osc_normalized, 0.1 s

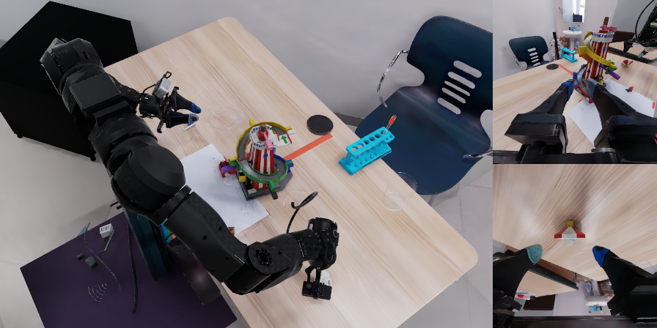R 273 -355 78, 10 -11 -99, 74 67 0, 87. L 257 165 166, 71 -70 -6, -70 -71 2, 20. Camera -98 -572 1094, 33 47 -82, 83 -56 1

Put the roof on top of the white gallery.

[0.002, -0.002, 0.000, -0.004, 0.000, 0.001, -0.87, 0.000, 0.000, 0.000, 0.000, 0.000, 0.000, 0.54]
